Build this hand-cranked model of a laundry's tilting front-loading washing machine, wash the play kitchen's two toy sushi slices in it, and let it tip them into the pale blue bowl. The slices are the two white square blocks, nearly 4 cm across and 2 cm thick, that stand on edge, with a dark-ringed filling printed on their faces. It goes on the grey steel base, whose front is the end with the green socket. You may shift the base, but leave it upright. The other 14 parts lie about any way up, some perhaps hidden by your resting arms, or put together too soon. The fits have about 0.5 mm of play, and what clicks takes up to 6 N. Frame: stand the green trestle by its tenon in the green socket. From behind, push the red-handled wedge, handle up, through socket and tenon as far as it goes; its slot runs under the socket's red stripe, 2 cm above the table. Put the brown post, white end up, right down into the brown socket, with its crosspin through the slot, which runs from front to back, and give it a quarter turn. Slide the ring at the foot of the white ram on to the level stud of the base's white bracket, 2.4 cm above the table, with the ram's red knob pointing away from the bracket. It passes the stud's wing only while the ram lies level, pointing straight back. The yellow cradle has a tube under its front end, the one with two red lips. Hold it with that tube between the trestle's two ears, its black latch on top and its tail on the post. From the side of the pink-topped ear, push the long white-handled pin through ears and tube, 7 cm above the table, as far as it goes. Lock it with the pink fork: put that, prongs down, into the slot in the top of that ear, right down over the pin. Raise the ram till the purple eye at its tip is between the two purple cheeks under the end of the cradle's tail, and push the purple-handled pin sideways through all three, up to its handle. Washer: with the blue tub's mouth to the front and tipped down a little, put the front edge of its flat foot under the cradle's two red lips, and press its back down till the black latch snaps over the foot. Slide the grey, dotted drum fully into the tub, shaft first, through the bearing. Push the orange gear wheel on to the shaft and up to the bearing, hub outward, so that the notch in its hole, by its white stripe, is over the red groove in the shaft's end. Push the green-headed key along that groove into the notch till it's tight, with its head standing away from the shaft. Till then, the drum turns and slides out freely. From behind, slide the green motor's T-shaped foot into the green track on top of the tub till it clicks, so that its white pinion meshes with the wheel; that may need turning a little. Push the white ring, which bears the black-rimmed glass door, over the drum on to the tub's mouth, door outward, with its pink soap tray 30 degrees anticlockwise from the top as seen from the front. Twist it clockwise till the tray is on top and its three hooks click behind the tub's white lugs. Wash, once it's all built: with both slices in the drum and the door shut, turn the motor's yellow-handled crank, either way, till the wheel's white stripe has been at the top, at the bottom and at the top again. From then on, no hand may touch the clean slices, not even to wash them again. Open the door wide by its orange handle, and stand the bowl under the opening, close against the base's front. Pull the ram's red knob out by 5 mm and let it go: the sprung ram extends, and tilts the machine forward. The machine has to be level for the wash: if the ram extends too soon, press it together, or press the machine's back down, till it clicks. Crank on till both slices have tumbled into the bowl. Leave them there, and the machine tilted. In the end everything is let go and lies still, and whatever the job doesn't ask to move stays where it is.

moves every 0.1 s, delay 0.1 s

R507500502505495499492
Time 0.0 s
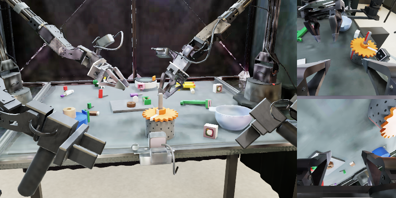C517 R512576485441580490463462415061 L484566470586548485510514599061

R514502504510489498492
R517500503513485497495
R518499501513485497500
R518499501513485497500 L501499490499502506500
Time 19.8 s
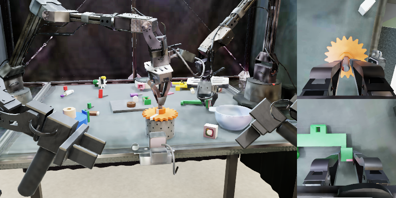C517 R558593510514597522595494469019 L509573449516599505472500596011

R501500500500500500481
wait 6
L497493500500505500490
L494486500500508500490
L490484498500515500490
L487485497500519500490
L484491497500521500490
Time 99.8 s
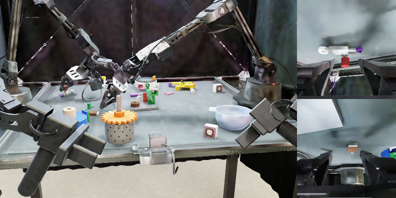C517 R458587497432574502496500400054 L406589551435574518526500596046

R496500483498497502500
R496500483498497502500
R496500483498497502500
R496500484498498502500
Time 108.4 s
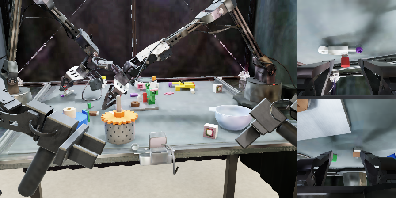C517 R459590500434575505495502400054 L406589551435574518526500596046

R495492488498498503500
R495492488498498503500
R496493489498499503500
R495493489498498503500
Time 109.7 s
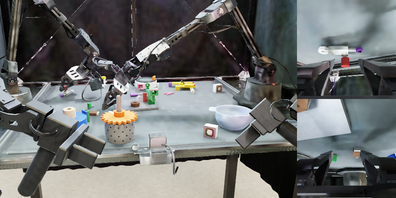C517 R460590500435575505495502400054 L406589551435574518526500596046

R493494483498498503500
R491497479498498503500
R490497473497497504500
R491499470497497503500
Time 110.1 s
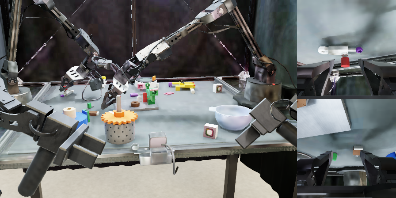C517 R459589500434575505495502400054 L406589551435574518526500596046

R492500467497497503500
R492500468497497503500
R491503470497497503500
R490507474497497502500
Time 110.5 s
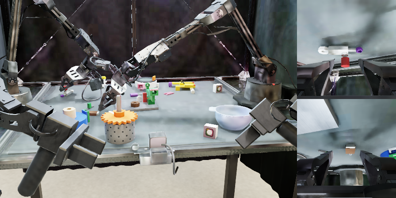C517 R457589495433574503496500400054 L406589551435574518526500596046

R488509478498497502500
R489509481498497502500
R491507482498497502500
R492506482498497502500
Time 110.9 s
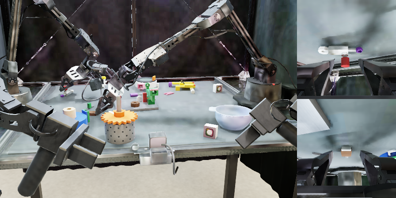C517 R455592493433574503496500400054 L406589551435574518526500596046

R491505483498497502500
R491505484498498502500
R491505484498498502500
R492505484499498502500
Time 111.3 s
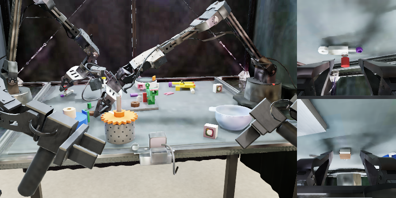C517 R453594492433574502496499400054 L406589551435574518526500596046

R493502484499498502500
R495500484498498502500
R496499484498498502500
R496499484498498502500
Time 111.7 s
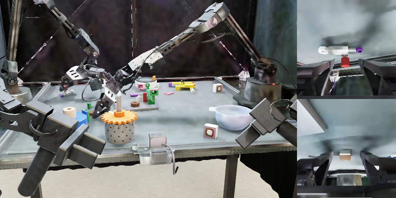C517 R452595493433574503496500400054 L406589551435574518526500596046

R496499484498498502500
R496499484498498502500
R497500484498498502500
R497500484498498502500
R497500484498497502500
R496499484498497502500
R497499484498498502500
R497499484498498502500
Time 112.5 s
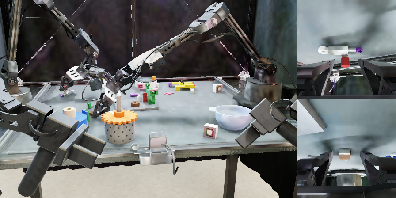C517 R452595492432574503496500400054 L406589551435574518526500596046

R497499485498498502500
R497499485498498502500
R497499485498498502500
R497499485498498502460 L500500499500500500460
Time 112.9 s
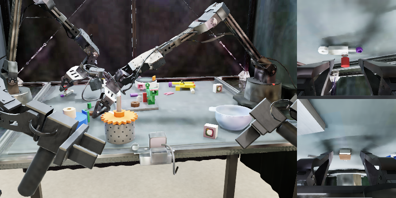C517 R452595492432574503496500400054 L406589551435574518526500596046

R497499484498498502460 L500500499500500500460
R497499484498498502460 L500500500500500500468
R498501486498498501477 L500500500500500500486
R498501487498498501477 L500500500500500500486
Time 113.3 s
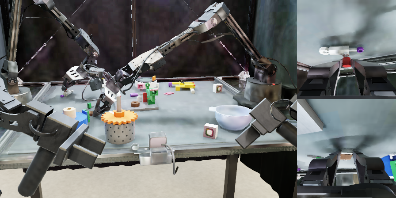C517 R452595492432573502496500400024 L406589551435574518526500596015

R498501487498498501477 L500500500500500500486
R497499489
R497499488
R497499488
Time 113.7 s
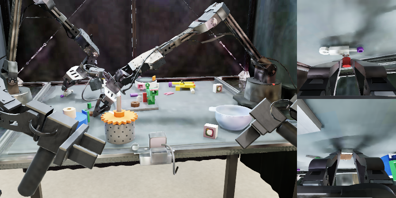C517 R452595491432573502496499400024 L406589551435574518526500596015

R497500489
R497500489
R498500489
R498499489
R498499489
R498500490
R498500489
R498500489
R498500490
R499501492
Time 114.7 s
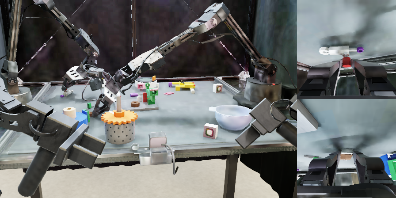C517 R451595490432573501497498400024 L406589551435574518526500596015

R499500495
hold
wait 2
R502489505 L501486500500500499490
R504479511 L503472501
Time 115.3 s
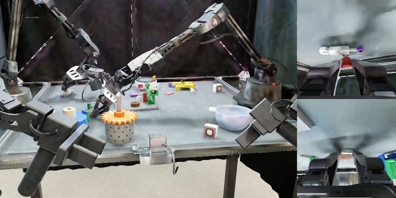C517 R451595489431573500498498400024 L406589551435574518526500596015

R508472515506497498490 L508471501493501496490
R510468520511494497490 L514477501487502493490
R512474519515492496490 L515487501483501492490
R513482517516492495490 L516492501482501491490
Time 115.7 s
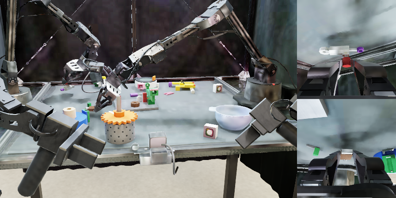C517 R454588491434576502508510401024 L409581550439578508530514595015

R512486514516492494490 L517494501482502490490
R512487511516491494490 L516496501482502490490
R512486509516490495490 L516497501483503489490
R511485507516490495490 L516497501483503488490
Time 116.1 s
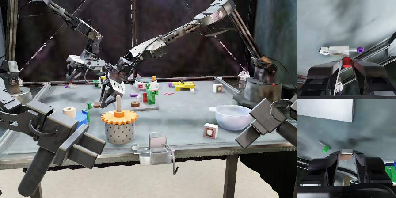C517 R458586496440580510522528407024 L414580549448585491536531588015

R511485505516489494490 L516496501484504487490
R511485505516489494490 L517496501484505487490
R510483506515490494490 L516496501485505487490
R510482506515490495490 L516496501485505486490
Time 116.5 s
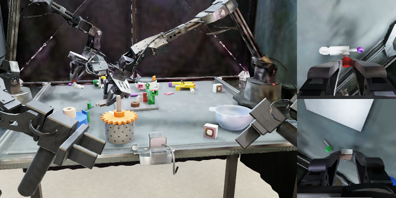C517 R462585497446582517537542417024 L418580549457588479546541579015

R510482507515490494490 L516496502485505485490
R510483506515489494490 L516496502486506485490
R510485506515490493490 L516496502487506485490
R510484507515490493490 L516495501487506484490
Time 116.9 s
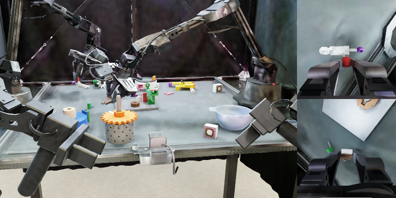C517 R466583499452584526555552435024 L423580548471588464560547565015

R511484506514490492490 L516495501487506483490
R511484506514490492490 L516495502488506483490
R510483507514490492490 L515495502489507483490
R510484507514490492490 L515494502489507482490
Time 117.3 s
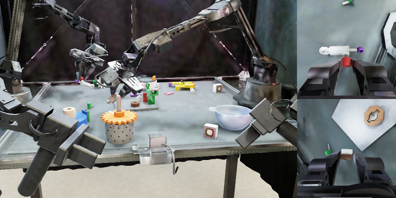C517 R470582501458584534568554451024 L427579548482586453572544553015

R510484507514490492490 L515494502489506481490
R511484507514491491490 L515495502489506481490
R511488507514491490490 L515494502490506481490
R511491507514491489490 L516494502491506481490
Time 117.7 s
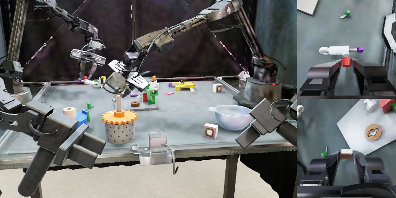C517 R474580503464583543581551471024 L432579547494581442585534540015

R511491507514491489490 L515494502492505481490
R512490507514491489490 L515494502492505480490
R512491507514491488490 L515493502492505480490
R512490507514492488490 L514493503492505480490
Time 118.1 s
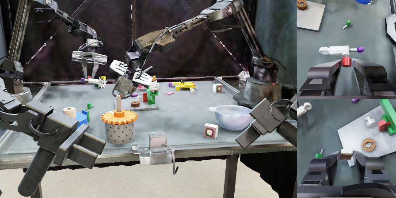C517 R478577505470579553591540492024 L437578547508574433594516529015

R512491508514492487490 L512494503494504483490
R512492508514492486490 L510494503495503486490
R512493507513492486490 L507494503497501491490
R513494508513493485490 L505494503499500495490
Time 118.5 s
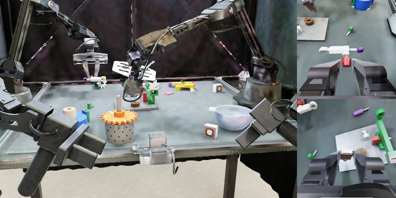C517 R482575507476576561596526507024 L439578547515567428597504523015

R513496508513493485490 L503495503500499497490
R514498508514493484490 L503496503
R511504507511495488490 L503496503
R508508505507498492490 L503496503
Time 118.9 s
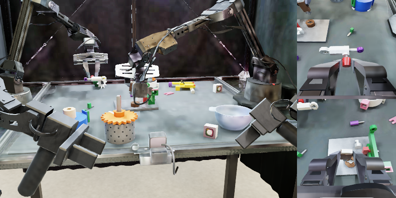C517 R486573509482570569598507518024 L440578547516566427597503524015

R506510504505499495490 L503495503
R504510504503500497490 L502495503
R504511503503500498490 L501496503
R504510503 L501496503
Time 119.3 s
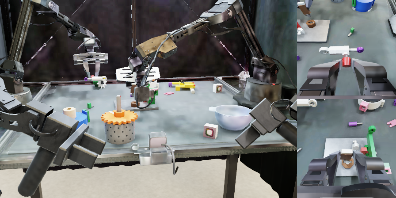C517 R487576509484568571598502520024 L440578547516566427597503524015

R504508504 L502496502
R504508503 L502496502
R504505503 L501497502
R503503503501500499490 L501497502
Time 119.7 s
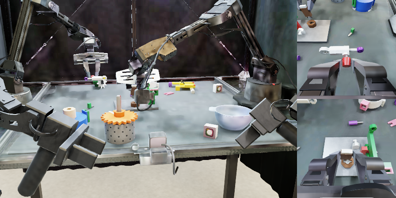C517 R486577509484568572598501521024 L440577547517566427597502524015

R503502502 L501497501
R503501503 L501497501
R504502503 L501497501
R504502503 L501497501
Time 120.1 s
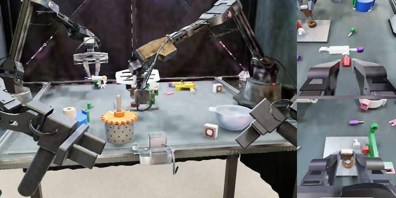C517 R486578509483568571598502521024 L440577547517566427597502524015

R505501503 L501497501
R504501503 L500498501
R504501503 L500498501
R504501503 L500498501
R504501503 L500498501
R504501503 L501498501
R503500503
R502500502 L500498501
R501499502 L500498501
hold
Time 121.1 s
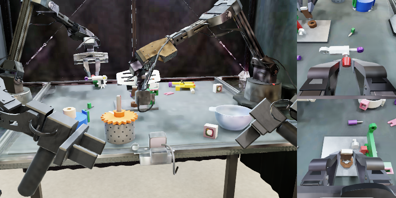C517 R487578510484568572598500521023 L440577547517566427597501524015

R501498501
R501498501 L501498500
hold
hold
R500498501
R500498501
R500498501
hold
R500498500
R500498500
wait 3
R500502501
R500505501
R500508501
R500508500
R500508500
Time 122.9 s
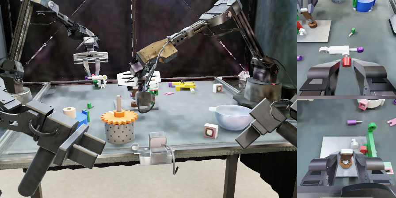C517 R487579510484567572598501521023 L440577547517566427597501524015

R500509500
R500509500
R500510500
R500509500
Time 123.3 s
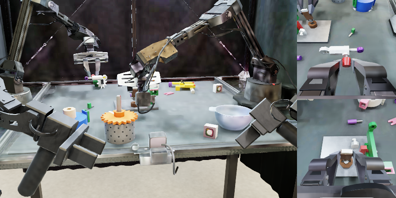C517 R487579510484568572598502520023 L440577547517566427597501524015

R500507500
R500507500
R500507500
R500507500
R500507500
R500507500
R500507500
R500507500
R500506500
R499504500
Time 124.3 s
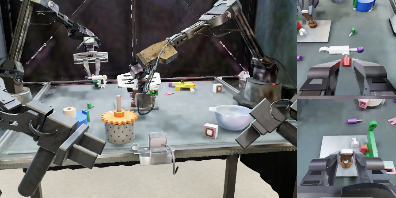C517 R487581510484567572598501520023 L440577547517566427597501524015

hold
hold
hold
hold
hold
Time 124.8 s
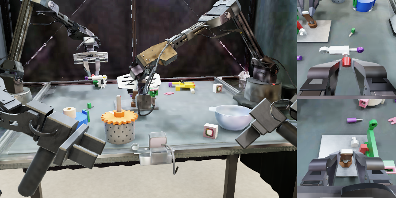C517 R488582510485567572598500520023 L440577547517566427597501524015

hold
hold
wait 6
R500500501500500497490
R499500500500499494490
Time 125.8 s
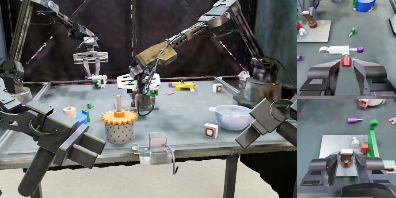C517 R487581510484568572598500521023 L440577547517566427597501524015

R500503501500499495490
R502505502
R502506503
R502507503
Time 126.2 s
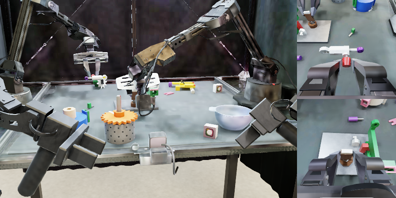C517 R487582509486568572597496523023 L440577547517566427597501524015

R502507503
R502508502
R502507502
R501507502
R501506502
R501506502
R502507502
R501506502
R501506502
R501505502
R501506502
R501506502
R502506502
R501506502
R501506502
R501506502
R501506501
R501502502
R500498501500501501490
R500499501
R501501502500501500490
R501501502
R501500502
R501501502
R501500502
R501501502
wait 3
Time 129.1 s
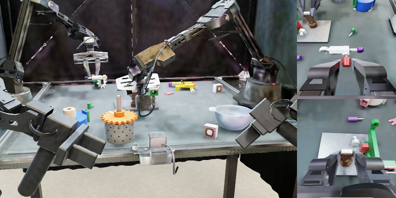C517 R487582510487568572597496522023 L440577547517566427597501524015

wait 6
R500498501
R500497500
R500498502
R501498504
R500498504
R500497505
R499497504
R498497504
R499501504501499500490
R501505505501500498490
R500502504501498499490
R499499503500497500490
R499500503500495500490
R499500503500494500490
R498503503500498500490
R498503502501502500490
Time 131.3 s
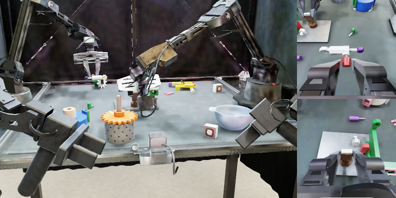C517 R487583510484568571597496526023 L440577547517566427597501524015

R499503503501506499490
R499503503500508499490
R500503503500507500490
R499499502500506500490
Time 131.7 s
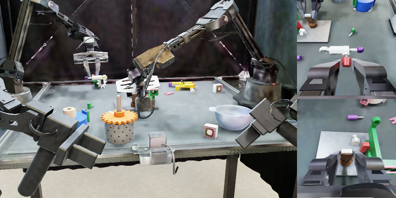C517 R487584510488568572598495521023 L440577547517566427597501524015

R500496503500502501490
R500494503500497501490
R500495503500496501490
R500494503500496501490
